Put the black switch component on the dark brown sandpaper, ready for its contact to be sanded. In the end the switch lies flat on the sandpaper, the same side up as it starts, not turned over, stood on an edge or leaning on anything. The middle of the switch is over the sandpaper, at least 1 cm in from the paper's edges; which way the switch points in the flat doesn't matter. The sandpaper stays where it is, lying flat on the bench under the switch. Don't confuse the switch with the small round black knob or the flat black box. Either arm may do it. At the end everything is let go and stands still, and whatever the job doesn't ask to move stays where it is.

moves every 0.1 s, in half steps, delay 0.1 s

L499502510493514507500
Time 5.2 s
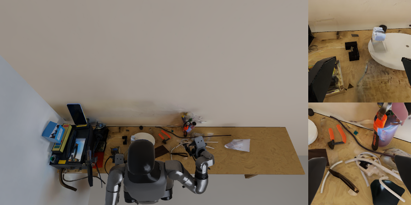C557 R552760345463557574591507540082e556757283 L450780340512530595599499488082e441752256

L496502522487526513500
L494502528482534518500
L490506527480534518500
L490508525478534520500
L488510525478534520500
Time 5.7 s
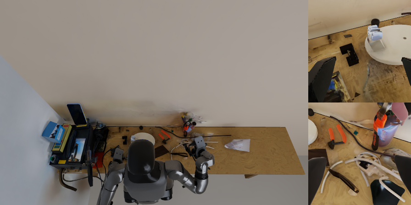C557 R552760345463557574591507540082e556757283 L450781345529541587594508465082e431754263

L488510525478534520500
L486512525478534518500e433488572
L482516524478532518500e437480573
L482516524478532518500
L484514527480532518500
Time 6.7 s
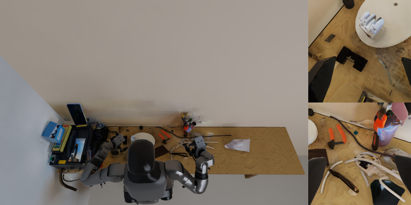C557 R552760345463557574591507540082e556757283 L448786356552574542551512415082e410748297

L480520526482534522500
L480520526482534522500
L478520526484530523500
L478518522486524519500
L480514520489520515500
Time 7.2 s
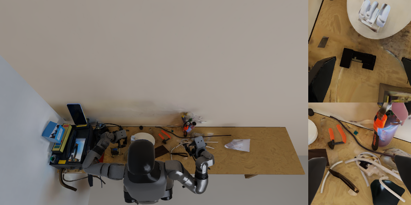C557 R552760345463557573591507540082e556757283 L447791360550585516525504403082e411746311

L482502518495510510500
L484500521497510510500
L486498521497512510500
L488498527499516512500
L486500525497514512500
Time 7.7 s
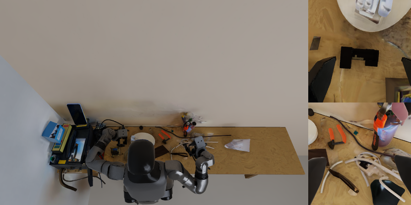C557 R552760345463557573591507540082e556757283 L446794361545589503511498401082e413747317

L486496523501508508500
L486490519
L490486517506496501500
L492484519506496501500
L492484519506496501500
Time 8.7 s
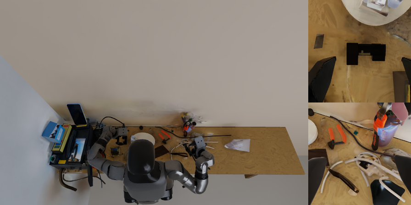C557 R552760345463557573591507540082e556757283 L444794364542591501508498400082e415746320

hold
hold
hold
hold
L504516498
L508528499
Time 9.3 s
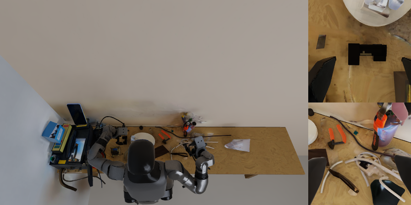C557 R552760345463557573591507540082e556757283 L444794364542591502508499400082e415747320

L506534499
L500534496
L500530496
L501526494
L499524494
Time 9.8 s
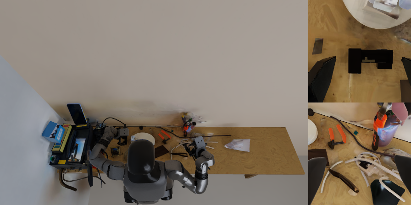C557 R552760345463557573591507540082e556757283 L446799365542591503508500400082e417749321

L499524494
L499524494
L499522494
L499516494
L499512494
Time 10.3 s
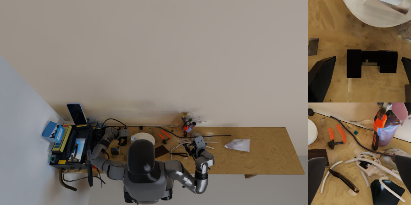C557 R552760345463557573591507540082e556757283 L446802365542591503508500400082e418750321

L499510492
L499508492
L499508492
L501506494
L500504496
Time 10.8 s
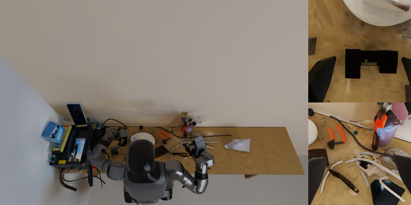C557 R552760345463557573591507540082e556757283 L446803364542591503508499400082e418751321

L500504496
hold
hold
hold
hold
L500500500500500498465
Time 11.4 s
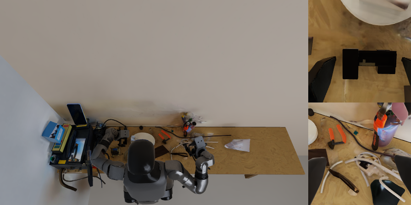C557 R552760345463557573591507540082e556757283 L446803364542591502508499400082e418751321

L500500500500500498465
L500500500500500500478
L500500502500500500488
L500500502500500500488
L500498500500500500488
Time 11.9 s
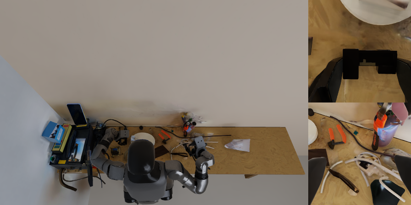C557 R552760345463557573591507540082e556757283 L446803364542591502507499400060e418751321

L500488500
L500476500
L500462502
L502452502
L504464504
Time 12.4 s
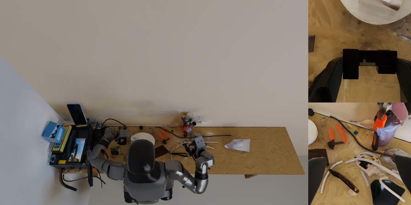C557 R552760345463557573591507540082e556757283 L445800364541591501508498400060e417749320

L506480505
L504490504
L504492504
L504492504
L504492504
L502494502
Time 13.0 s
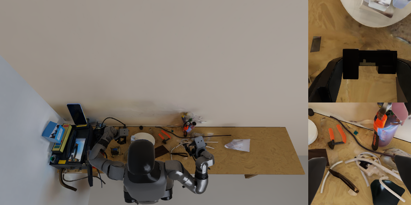C557 R552760345463557573591507540082e556757283 L445797364541591502508498400060e416748320

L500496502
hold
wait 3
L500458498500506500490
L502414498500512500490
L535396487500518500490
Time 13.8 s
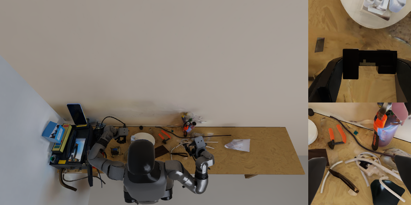C557 R552760345463557573591507540082e556757283 L445792364541591501506499400060e415746321

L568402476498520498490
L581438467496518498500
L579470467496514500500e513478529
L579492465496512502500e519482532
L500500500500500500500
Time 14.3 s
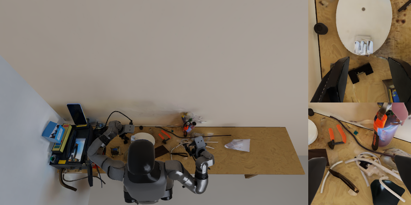C557 R552760345463557573591507540082e556757283 L459775361542591497492501400048e416740326

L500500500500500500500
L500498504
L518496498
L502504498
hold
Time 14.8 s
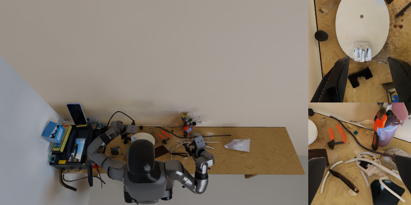C557 R552760345463557573591507540082e556757283 L461774361542591497491502400048e416737327

hold
L478514504498486500534
L455526510498474500534
L444540515498464500521
L448546519500462500500
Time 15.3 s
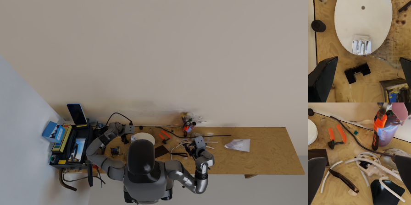C557 R552760345463557573591507540082e556757283 L455778361542591501503500400080e414738324

L467530513500476500500
L471530511500478500500
L473532510500478500500
L469538507498474500500
L481522506500484500500
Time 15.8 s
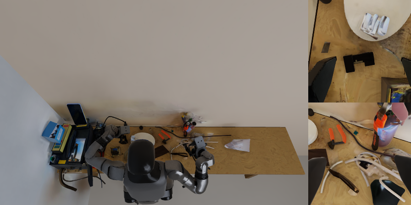C557 R552760345463557573591507540082e556757283 L448787363540591508521499402081e413741320

L485518507500486500500
L488520505500486500500
L486522503498486500500
L488520503498488500500
L488518503500490500500
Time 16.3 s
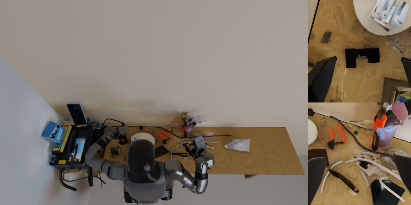C557 R552760345463557573591507540082e556757283 L446790364539591511530499405081e413743319

L488516503500490498500
L490516501500490498500
L492514503498492500500
L494510501
L494506499
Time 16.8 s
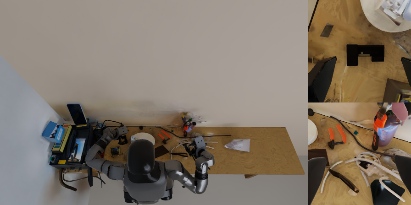C557 R552760345463557573591507540082e556757283 L444793364539591513535498406081e413745318

L496502498
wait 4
L504518500
L508530503
L508534503
L502532502
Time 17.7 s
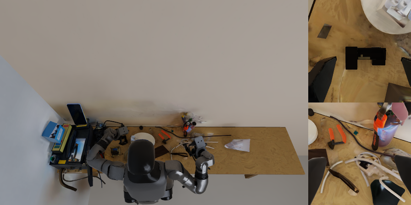C557 R552760345463557573591507540082e556757283 L445796365539591513536498407081e414746319

L500528500
L500524500
L500520500
L500520500
L500520498
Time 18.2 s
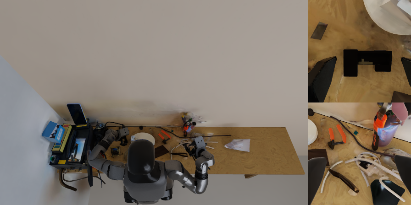C557 R552760345463557573591507540082e556757283 L446801365539591513536498407081e416749319

L500518498
L500512498
L498508498
L500506498
L500504498
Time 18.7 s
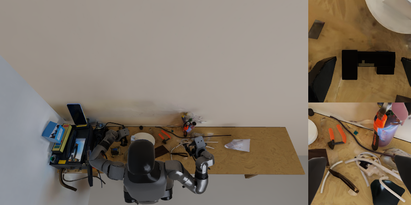C557 R552760345463557573591507540082e556757283 L446803365539591513536498407081e416750319

L500504498
hold
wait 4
L500500500500498500466
L500500500502498500466
L500500500500500498479
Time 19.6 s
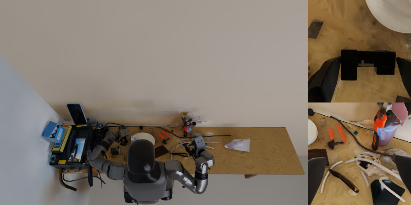C557 R552760345463557573591507540082e556757283 L446804365539591513536498407064e416750319

L502498500500500498487
L500498500500500498487
L500498500500500500487
L500488500
L500478500
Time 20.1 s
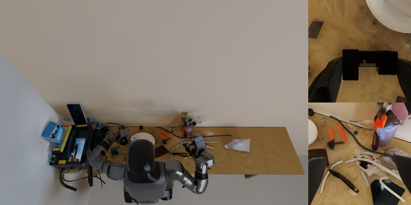C557 R552760345463557573591507540082e556757283 L445804365538591513537498407060e416749319

L502462502
L504452504
L504464504
L504480502
L504492502
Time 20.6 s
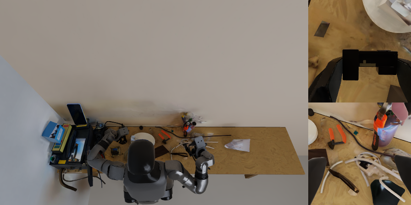C557 R552760345463557573591507540082e556757283 L445798364538592513537498407060e414747319

L502492504
L502494504
L502494504
L502496504
L502496502
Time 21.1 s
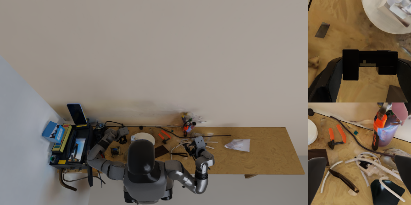C557 R552760345463557573591507540082e556757283 L445797365539591513536498407060e414747319

hold
hold
hold
hold
L500458500500510500490
L502414498500520500490
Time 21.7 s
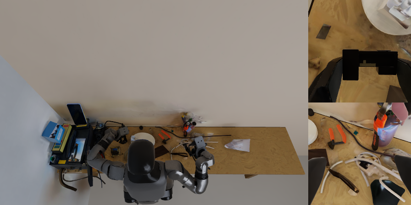C557 R552760345463557573591507540082e556757283 L445795365539591513535498406060e414745320

L535398487500528500490
L569408472498532498490
L582442463496530500490
L578474461494524501490
L578494463494520501490
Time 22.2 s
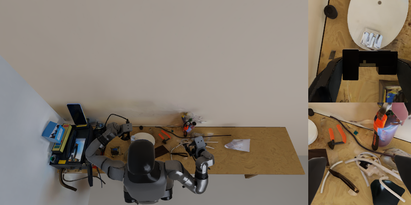C557 R552760345463557573591507540082e556757283 L456776363541591507516500401060e415738324

L550498474496514502490
L550504476498512502490
L560508477500516502490
L577508473500520502490
L548508482500512504490
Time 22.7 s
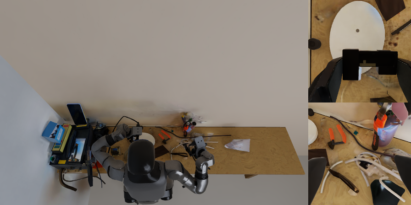C557 R552760345463557573591507540082e556757283 L471775356543590499501498400060e421740331

L548512482500512504490
L558516479500514502490
L575518475502520502490
L548516484502512502490
L547522486502512504490
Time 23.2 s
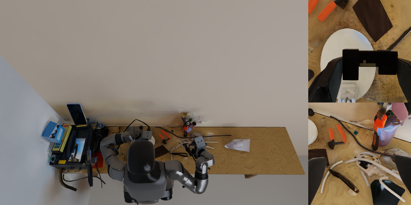C557 R552760345463557573591507540082e556757283 L485777351542590493488498401060e432743338

L556528485500514502490
L570534478500518502490
L545526490502512502490
L541536490504512502490
L545550490504514502490
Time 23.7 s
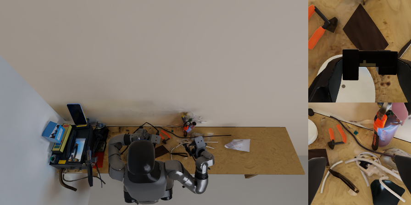C557 R552760345463557573591507540082e556757283 L497782347541591488477497403060e442747340

L556560483502518500490
L537548489502512502490
L520548496502506502490
L512548495
L512548495
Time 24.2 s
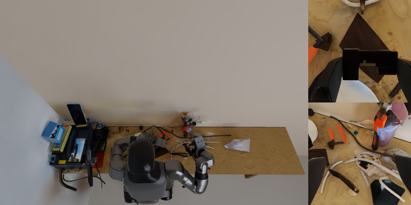C557 R552760345463557573591507540082e556757283 L505792345539591486470498405060e449751339

L510540495
L510532497
L506528497
L506524497
L505522494
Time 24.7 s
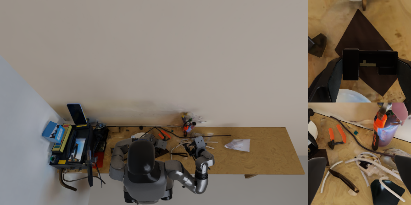C557 R552760345463557573591507540082e556757283 L506800345539591486470498405060e450754337

L505522494
L505522492
L505520492
L505512494
L505508494
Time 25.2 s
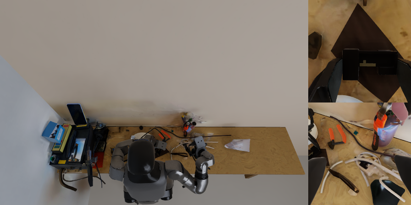C557 R552760345463557573591507540082e556757283 L506803345539591486470498405060e450755336

L505504492
L505504492
L505504492
L505504492
L503504494
